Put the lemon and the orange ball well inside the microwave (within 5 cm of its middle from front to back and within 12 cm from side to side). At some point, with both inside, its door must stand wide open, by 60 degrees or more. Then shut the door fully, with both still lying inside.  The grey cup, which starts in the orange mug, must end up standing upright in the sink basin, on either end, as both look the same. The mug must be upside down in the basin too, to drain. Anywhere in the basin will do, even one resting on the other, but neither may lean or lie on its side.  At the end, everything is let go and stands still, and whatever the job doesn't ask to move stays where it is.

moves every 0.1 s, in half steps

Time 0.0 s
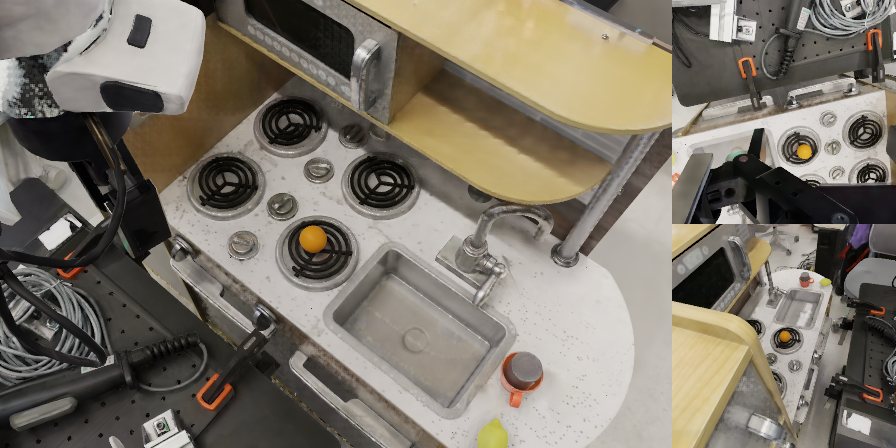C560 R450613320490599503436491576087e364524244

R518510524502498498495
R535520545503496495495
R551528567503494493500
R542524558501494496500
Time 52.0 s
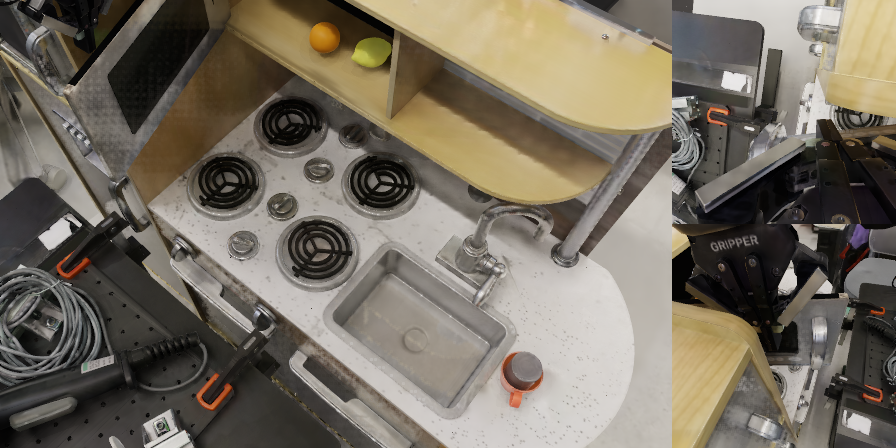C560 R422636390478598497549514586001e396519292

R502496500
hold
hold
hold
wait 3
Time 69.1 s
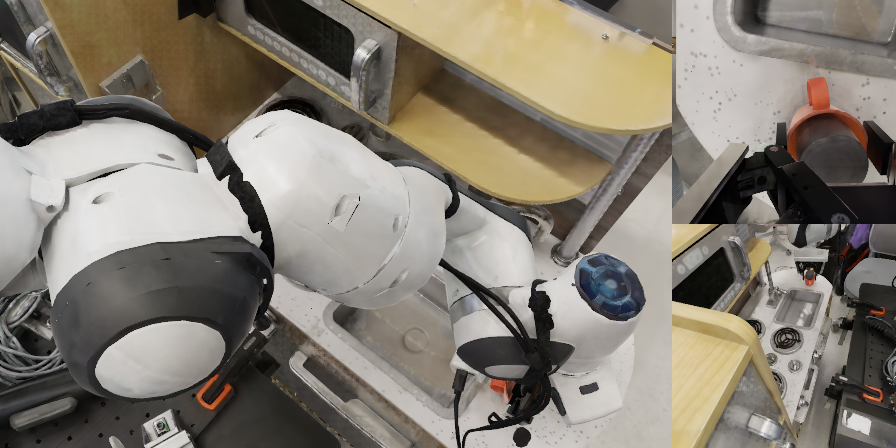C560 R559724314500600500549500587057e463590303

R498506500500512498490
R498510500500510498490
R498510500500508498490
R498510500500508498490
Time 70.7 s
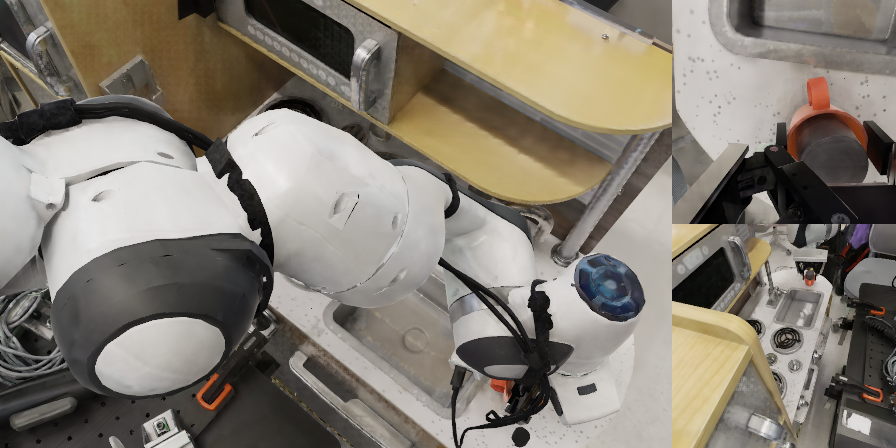C560 R559724314500600500551500586057e462590303

R498510500500504498514
R498510500500504498514
R498510500500504498514
R500504502499504496508
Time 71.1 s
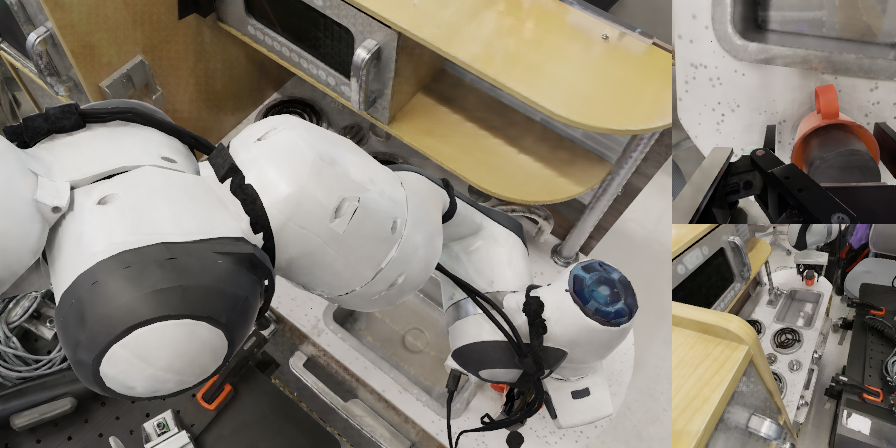C560 R557727313499600500552500585071e462592303

R507490505
R509480505
R507478503
R504480501
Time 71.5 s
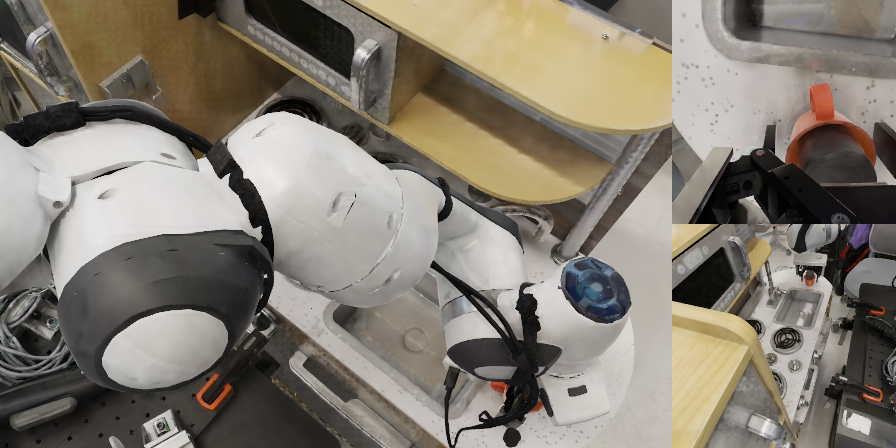C560 R559727314502600500553499585071e462592304

R500484500
R496490499
R491496497
R493472495
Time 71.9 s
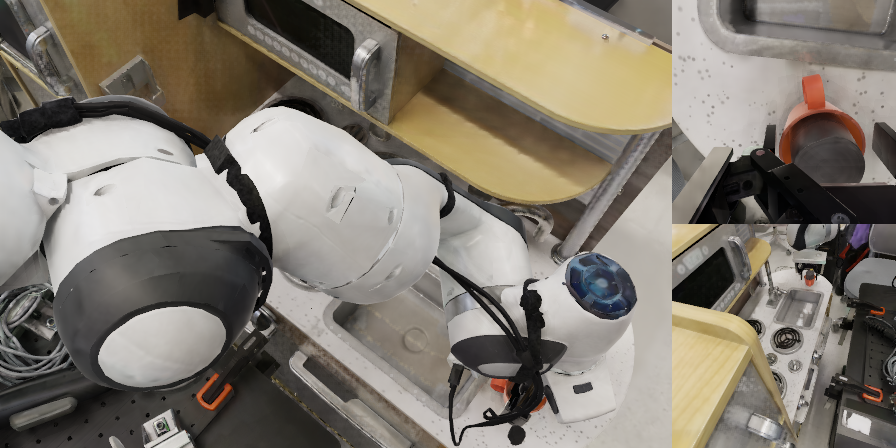C560 R560725314503600500553499585071e462591304

R497444492
R499444494
R497456494
R491476495499498504460
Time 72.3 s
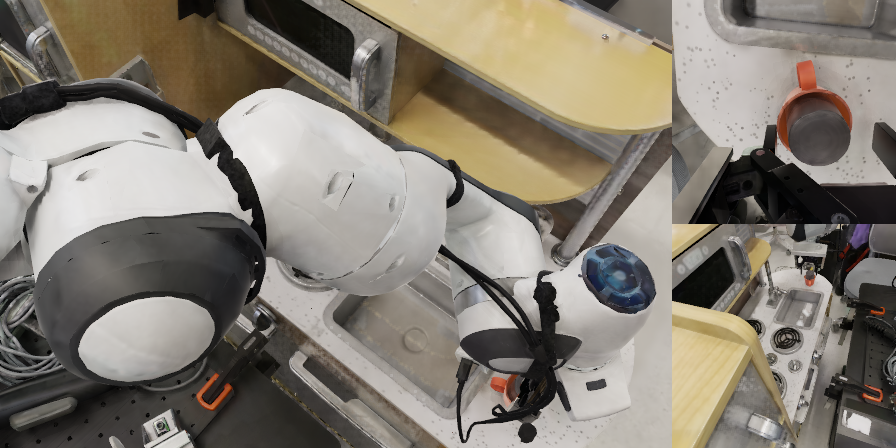C560 R561718314503600501554498584069e462587304

R487494496499496504460
R487504496499496504460
R489504496498496502460
R493502497498496502460
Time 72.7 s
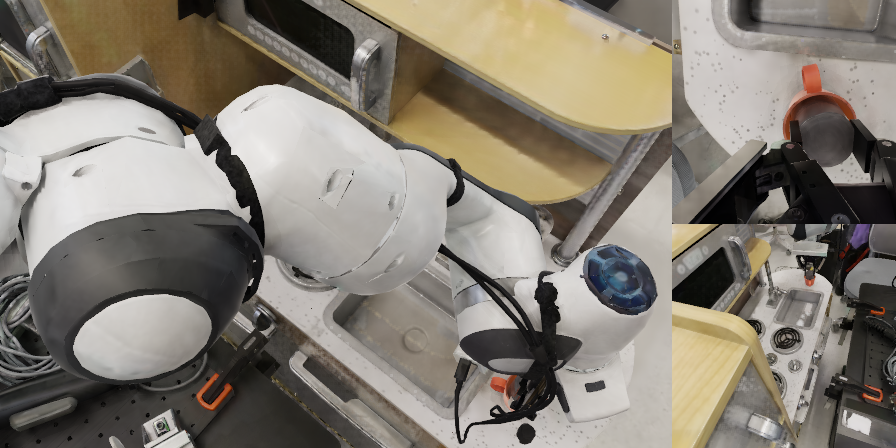C560 R560718313501600501554499584038e461586304

R498500500498496500460
R498500500498496500462
R498500500500496500463
R498500500500498500463
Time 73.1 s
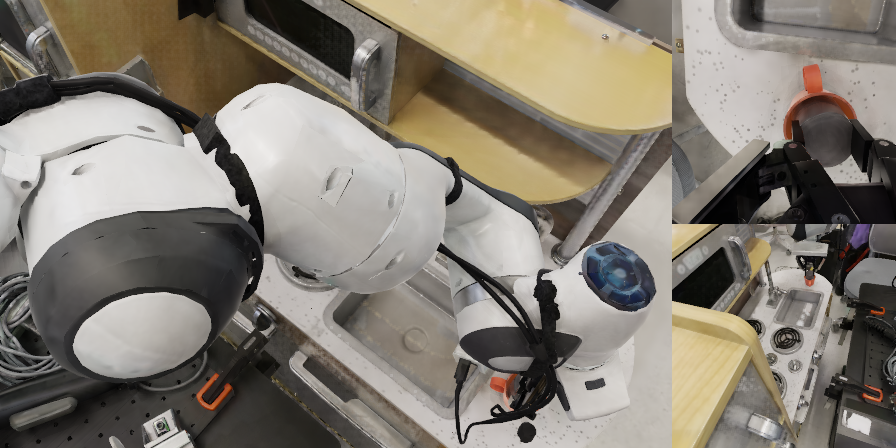C560 R560718313501600500553500585037e461585304

hold
hold
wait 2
R502466500
R502434502
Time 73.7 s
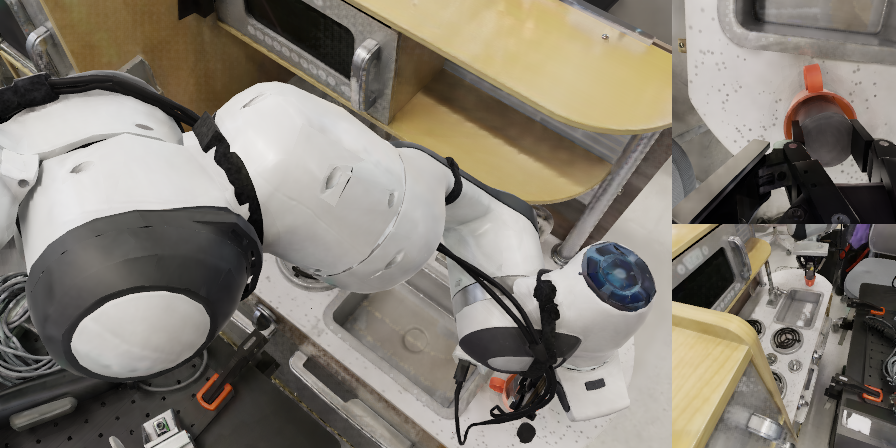C560 R560717313501600500553500585037e461584304

R502404502
R500384500
R474398512
R447418525
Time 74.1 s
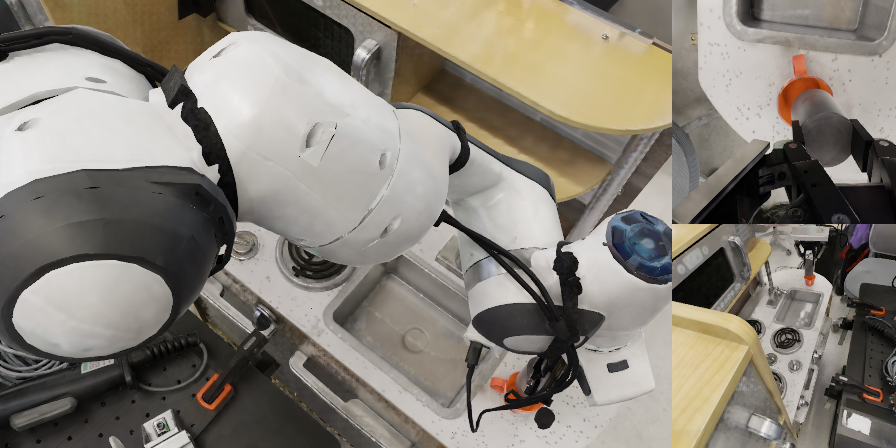C560 R560702315502600501552498585037e459574304

R445452523
R434484531
R432504533
R435514535497506496490
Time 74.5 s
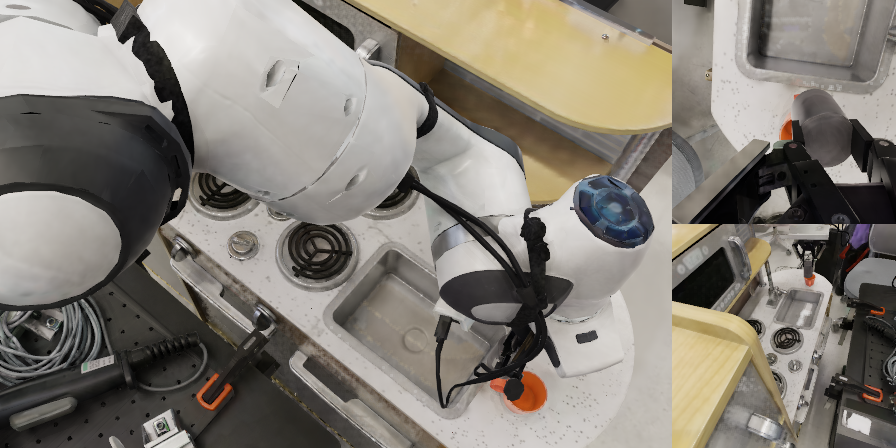C560 R549700320499600501550500586037e454566307

R433522539497508496490
R434524545499510494490
R440522544501510494490
R459542533501510494490
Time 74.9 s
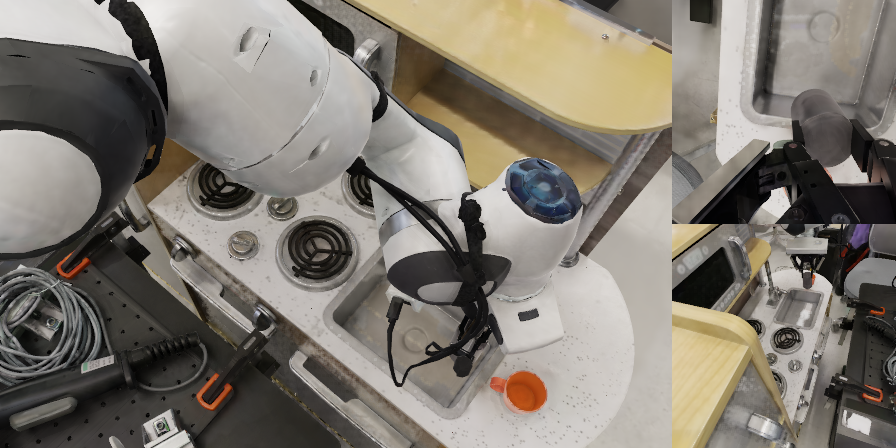C560 R538705327498600499550502587037e450564312

R477560522503510493490
R496568513503510493490
R514586502503510493490
R526596498503510493490
